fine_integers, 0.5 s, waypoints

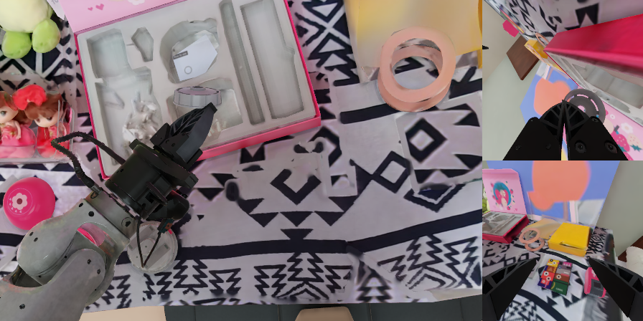R 262 -403 208, 75 33 -57, 39 -92 -2, 89. L 351 114 126, 69 -70 -17, 47 62 -63, 2. Camera 147 -18 904, 17 12 -98, -8 -99 -13
26162,-40309,20751,-25667,-5126,-13335,8922,35089,11423,12551,881,18710,-10642,231

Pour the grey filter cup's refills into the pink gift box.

26162,-40309,20751,-25667,-5126,-13335,8922,34761,11542,13576,1221,18168,-10791,0
